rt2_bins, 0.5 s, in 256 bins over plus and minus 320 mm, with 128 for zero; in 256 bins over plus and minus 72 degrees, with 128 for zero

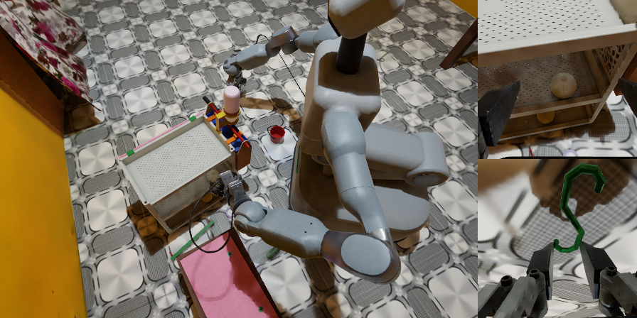R 418 -606 63, -15 -46 -87, 95 -30 0, 26. L 365 250 398, 50 -67 -56, -80 -60 0, 87. Camera 208 707 1366, 9 -49 -87, -98 -18 0

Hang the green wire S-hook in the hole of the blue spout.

0 126 132 126 132 129 127 255 128 128 128 128 128 128 34
